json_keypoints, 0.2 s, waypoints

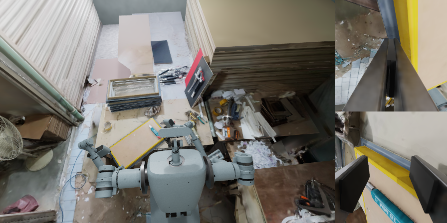R 501 57 64, 45 54 -71, -52 -49 -70, 51. L 235 538 46, -9 -36 -93, 33 -89 31, 0. Camera -104 47 1375, 50 -3 -87, -7 -100 -1
{"right": {"points": [447.8, -8.3, 149.3, 519.7, 73.9, 88.2, 483.0, 39.1, 39.0]}, "left": {"points": [245.4, 581.3, 157.4, 237.9, 529.2, 49.1, 231.3, 547.1, 42.8]}}

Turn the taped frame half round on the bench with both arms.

{"right": {"points": [441.6, -0.4, 139.1, 513.1, 81.8, 77.7, 476.3, 46.9, 28.7]}, "left": {"points": [250.1, 577.2, 148.1, 241.4, 524.4, 40.2, 235.0, 542.2, 33.9]}}
